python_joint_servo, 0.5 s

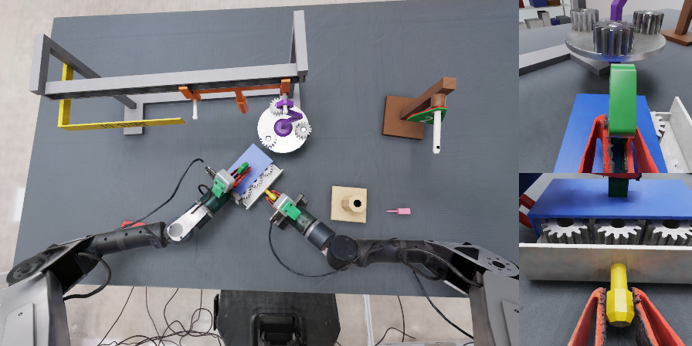R joints -15 146 -58 65 45 -113, 338 0 17, 61 68 -41, 75 -66 1, 15. L joints 8 136 -63 135 35 -94, 413 74 67, 70 -68 -23, -70 -72 0, 10. Camera 304 -8 717, 15 7 -99, -2 -100 -7
right.servo_j([-0.256, 2.541, -1.018, 1.129, 0.782, -1.970])
right.gripper.move(0.015)
left.servo_j([0.145, 2.381, -1.101, 2.358, 0.607, -1.638])
left.gripper.move(0.010)

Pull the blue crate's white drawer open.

right.servo_j([-0.324, 2.430, -0.933, 1.050, 0.761, -1.954])
right.gripper.move(0.000)
left.servo_j([0.139, 2.370, -1.101, 2.350, 0.625, -1.631])
left.gripper.move(0.000)
